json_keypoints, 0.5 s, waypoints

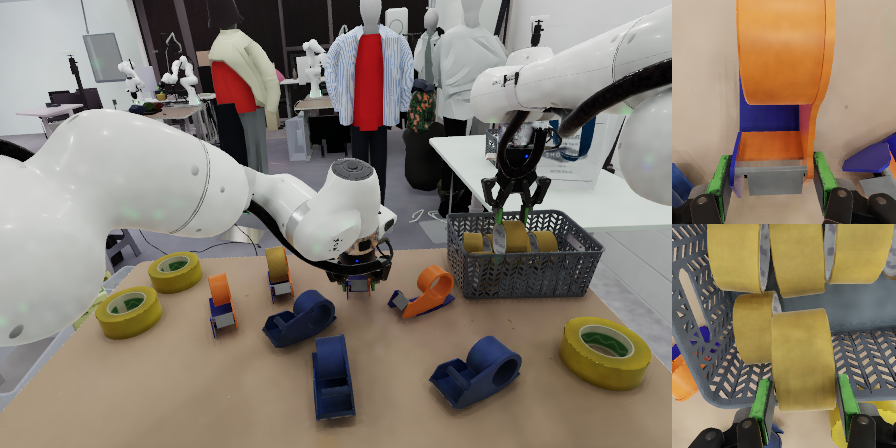R 660 -410 181, -12 1 -99, -3 -100 -1, 45. L 597 -59 59, 35 -1 -94, -2 -100 0, 54. Camera -93 -56 569, 89 5 -45, 2 -100 -7
{"right": {"points": [674.7, -410.9, 299.6, 660.8, -377.5, 180.7, 658.6, -442.0, 180.4]}, "left": {"points": [554.8, -58.0, 171.5, 596.0, -96.0, 59.1, 597.7, -21.8, 59.1]}}

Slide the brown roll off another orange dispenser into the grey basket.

{"right": {"points": [673.2, -412.4, 233.4, 659.8, -373.0, 114.3, 658.0, -451.0, 114.2]}, "left": {"points": [556.2, -58.8, 145.3, 600.0, -106.2, 33.3, 599.1, -10.5, 33.4]}}
